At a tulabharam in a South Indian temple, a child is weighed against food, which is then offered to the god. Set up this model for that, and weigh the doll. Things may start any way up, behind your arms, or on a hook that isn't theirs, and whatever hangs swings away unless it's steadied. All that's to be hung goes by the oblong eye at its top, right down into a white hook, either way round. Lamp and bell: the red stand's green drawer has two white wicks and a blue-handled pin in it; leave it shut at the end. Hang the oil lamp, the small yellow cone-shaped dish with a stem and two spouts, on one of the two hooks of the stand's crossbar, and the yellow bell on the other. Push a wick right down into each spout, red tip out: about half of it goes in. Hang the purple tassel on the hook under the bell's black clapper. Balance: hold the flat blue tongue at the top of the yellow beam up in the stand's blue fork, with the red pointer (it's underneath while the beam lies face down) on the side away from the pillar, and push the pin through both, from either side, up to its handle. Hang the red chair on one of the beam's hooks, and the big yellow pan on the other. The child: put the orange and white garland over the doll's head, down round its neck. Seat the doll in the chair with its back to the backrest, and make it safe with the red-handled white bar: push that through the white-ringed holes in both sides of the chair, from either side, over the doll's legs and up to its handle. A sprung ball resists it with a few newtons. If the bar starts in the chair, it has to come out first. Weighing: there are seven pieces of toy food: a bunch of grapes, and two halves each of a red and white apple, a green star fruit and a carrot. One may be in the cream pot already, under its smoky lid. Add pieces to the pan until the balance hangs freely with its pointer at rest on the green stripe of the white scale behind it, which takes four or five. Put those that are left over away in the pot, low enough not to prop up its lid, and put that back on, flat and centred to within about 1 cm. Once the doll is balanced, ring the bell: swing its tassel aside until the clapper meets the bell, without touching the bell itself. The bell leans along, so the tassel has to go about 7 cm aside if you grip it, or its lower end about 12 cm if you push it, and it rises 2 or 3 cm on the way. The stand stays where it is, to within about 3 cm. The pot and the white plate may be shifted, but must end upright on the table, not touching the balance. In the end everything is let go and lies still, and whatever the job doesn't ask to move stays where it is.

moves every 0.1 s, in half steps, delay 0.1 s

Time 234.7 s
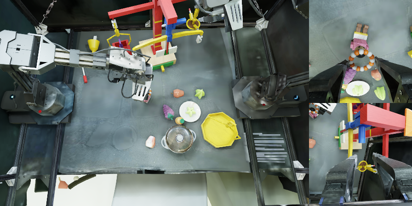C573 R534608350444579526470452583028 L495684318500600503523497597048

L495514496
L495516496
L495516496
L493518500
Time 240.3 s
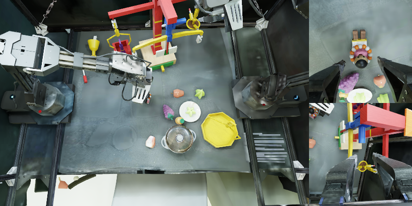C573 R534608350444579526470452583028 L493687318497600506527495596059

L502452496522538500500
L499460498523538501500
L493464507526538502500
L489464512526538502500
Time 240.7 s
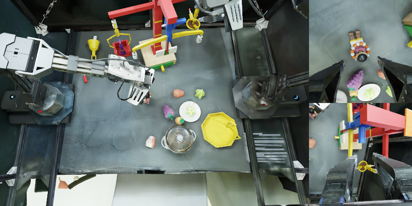C573 R534608350444579526470452583028 L492682317497598520549484586059

L479466519528536505477
L473470524529536507477
L467472530528534510486
L465470534528534510500
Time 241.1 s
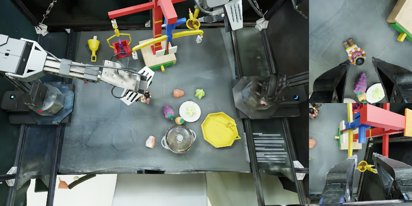C573 R534608350444579526470452583028 L488678320499593536566473570037

L464468536530534511500
L464468536530534511500
L463468538531534513500
L463466538531532513500
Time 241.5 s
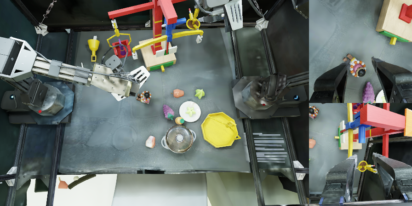C573 R534608350444579526470452583028 L482674326501586552580468551037

L462464540532532515500
L463464542532532515500
L464464544532532515500
L467462544532532515500
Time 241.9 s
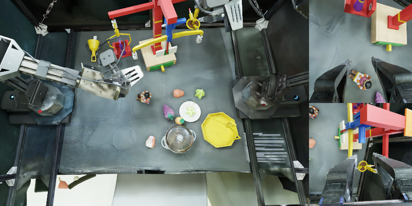C573 R534608350444579526470452583028 L475669332505575566590469529037

L470460545530532516500
L473460545530534516500
L475458549531534513500
L478458549531534513500
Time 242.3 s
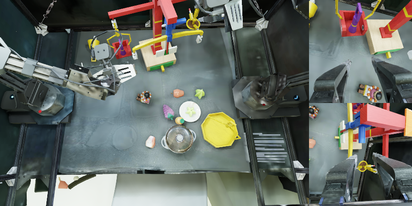C573 R534608350444579526470452583028 L470663340512563576596474506037

L479460551531534513500
L482460551529536514500
L481460554528536512500
L481462554526536514500
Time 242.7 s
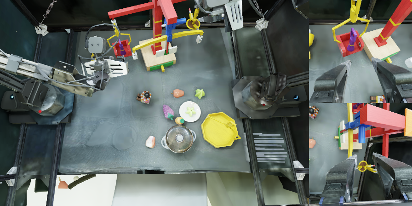C573 R534608350444579526470452583028 L466656347526551582597482481037

L482462551526536514500
L481466550526536514500
L480470545526534514500
L479472543523534513500
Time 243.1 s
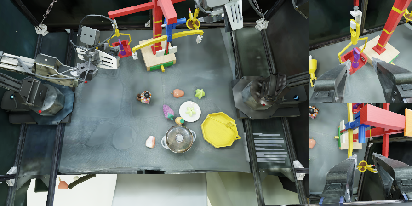C573 R534608350444579526470452583028 L462649355540541582591493459037

L488484528517522510500
L494494516509510506500
L501504504505504504500
L501502504
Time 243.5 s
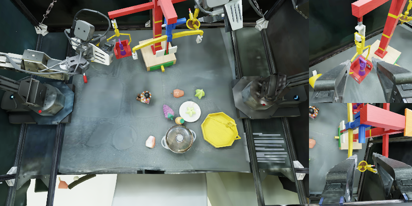C573 R534608350444579526470452583028 L461647359547537580587498451037

L501504504
L501504504
L499504503
L499504503
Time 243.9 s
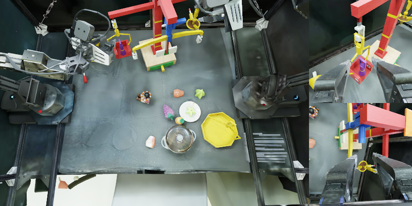C573 R534608350444579526470452583028 L461647359547537580587498450037

L501504502
hold
hold
hold
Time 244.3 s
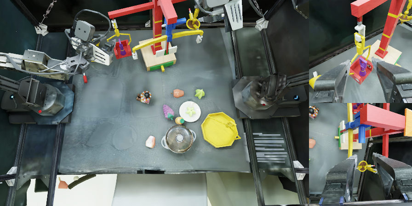C573 R534608350444579526470452583028 L461647359547537581587499450037

hold
L505506511
L512512521
L515516533
L517516532
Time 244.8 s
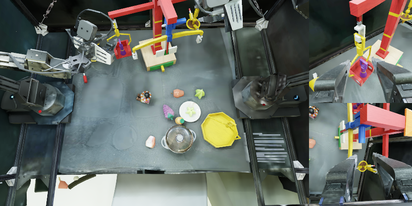C573 R534608350444579526470452583028 L462649362546537581586501450037

L514512527
L516506520
L515502519
L514500517
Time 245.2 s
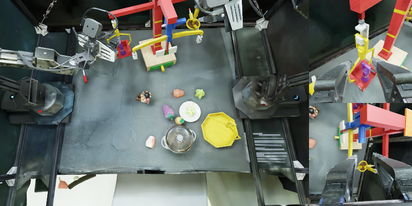C573 R534608350444579526470452583028 L464652366546537580586502450037

L514496517
L513496515
L513496515
L512496514499500496500
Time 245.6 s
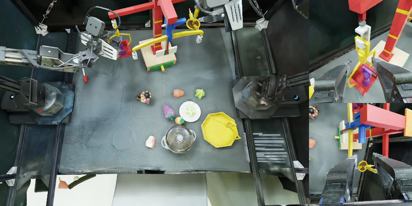C573 R534608350444579526470452583028 L465654369546538580586502450037

L510494510
L508492504
L506490501
L506488501
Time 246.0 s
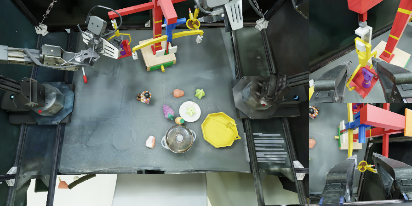C573 R534608350444579526470452583028 L466654370546538580586502449037

L506488501498500494463
L506488501498500494463
L503490501499500496477
L497496502498496497484
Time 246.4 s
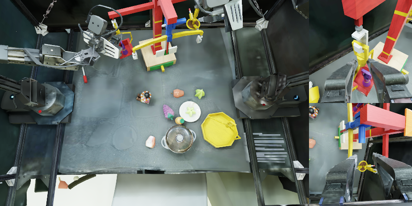C573 R534608350444579526470452583028 L467653370548537580585501448016

L497496502498496497485
L497496502499496498485
L497496502
L497498502
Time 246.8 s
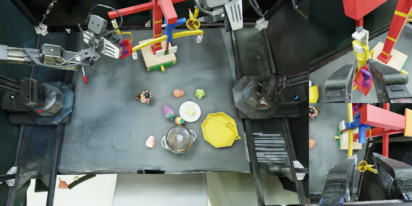C573 R534608350444579526470452583028 L467653370547538580586500449016

L497498502
L499496503
hold
hold
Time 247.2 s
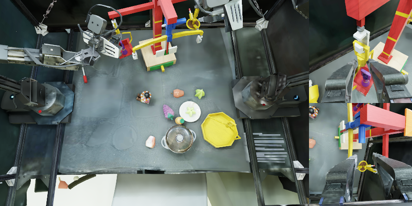C573 R534608350444579526470452583028 L467653370547538580586500450016

L500492500
L502488499
L502482499
L503478498
L506478498
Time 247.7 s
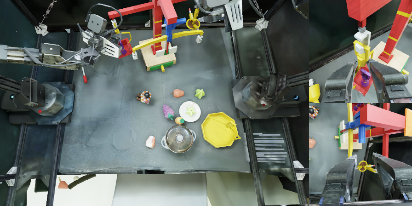C573 R534608350444579526470452583028 L466653370545539580587501451016

L506478498
L506478498
L507480500
L509480499
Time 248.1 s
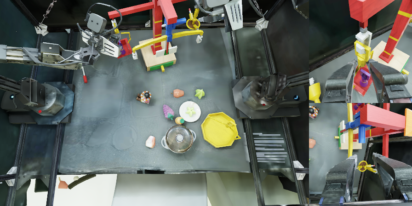C573 R534608350444579526470452583028 L466653370545540580587500451015

L509478499503504498490
L507482500
L509482499
L508486497
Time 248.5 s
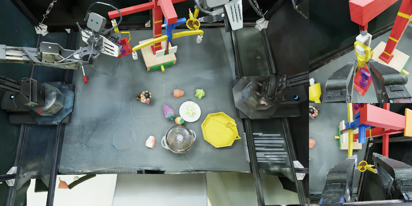C573 R534608350444579526470452583028 L467649370546537581587499451015

L502514496
L502514496
L502514496
L502512496
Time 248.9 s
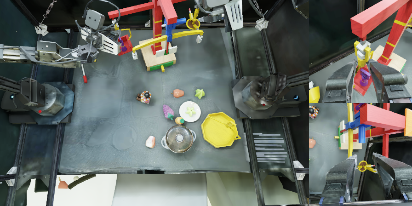C573 R534608350444579526470452583028 L467649370547537580587499450015

L501514497
L499512496
L499510498
L497508499
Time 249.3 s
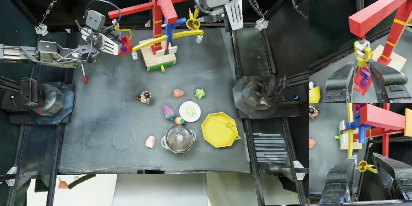C573 R534608350444579526470452583028 L467649370547537580586499450015

L497508499
L499506498
L499504498
L499504498
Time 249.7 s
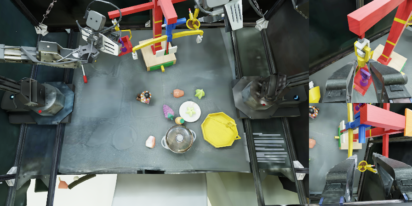C573 R534608350444579526470452583028 L467650370547538580586500450015

hold
hold
hold
hold
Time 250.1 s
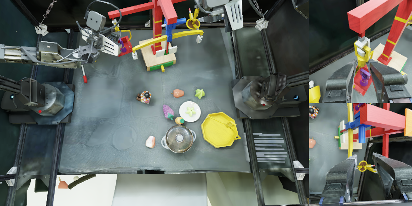C573 R534608350444579526470452583028 L467650370546538580587500450015

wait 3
L502496499
L501492497
L500492500
L502490499
L495490496
L488488496
